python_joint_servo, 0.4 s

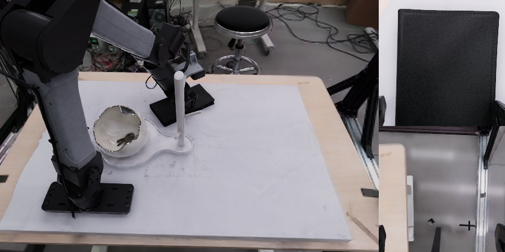R joints -13 77 99 -84 -6 -10, 273 -446 318, 47 0 -88, -2 -100 -1, 98. L joints -27 101 56 -21 11 27, 325 197 34, 26 -35 -90, -83 -55 -3, 97. Camera -223 165 563, 63 1 -77, 3 -100 1
right.servo_j([-0.227, 1.343, 1.723, -1.470, -0.103, -0.179])
right.gripper.move(0.098)
left.servo_j([-0.473, 1.766, 0.977, -0.372, 0.192, 0.474])
left.gripper.move(0.097)

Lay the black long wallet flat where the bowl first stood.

left.servo_j([-0.476, 1.800, 0.951, -0.354, 0.190, 0.471])
left.gripper.move(0.098)
